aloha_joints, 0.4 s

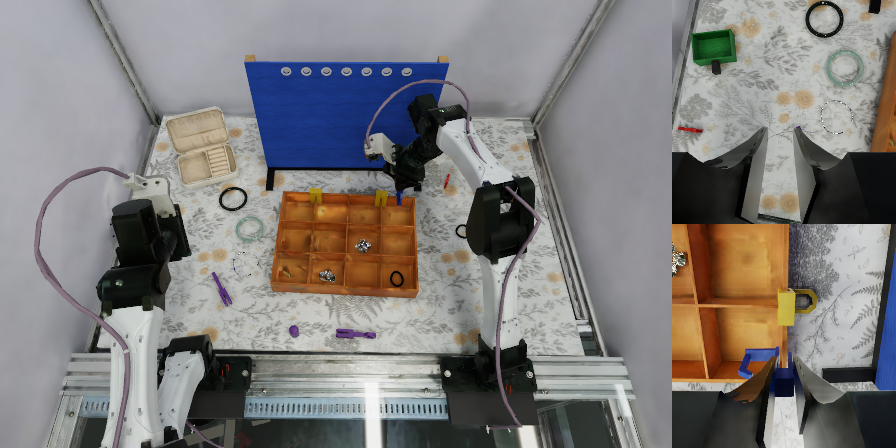R joints 16 129 118 -70 -28 -71, 437 -131 107, 2 50 -86, 100 -3 0, 14. L joints 8 41 50 -45 0 0, 226 345 229, 80 14 -58, 16 -99 -2, 23. Camera -176 25 981, 50 0 -87, 0 -100 0
[0.131, 0.720, 0.875, -0.789, -0.008, 0.006, 0.25, 0.272, 2.258, 2.058, -1.218, -0.494, -1.243, 0.16]

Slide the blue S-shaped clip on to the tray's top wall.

[0.131, 0.720, 0.875, -0.789, -0.008, 0.006, 0.25, 0.277, 2.255, 2.035, -1.198, -0.474, -1.223, 0.00]
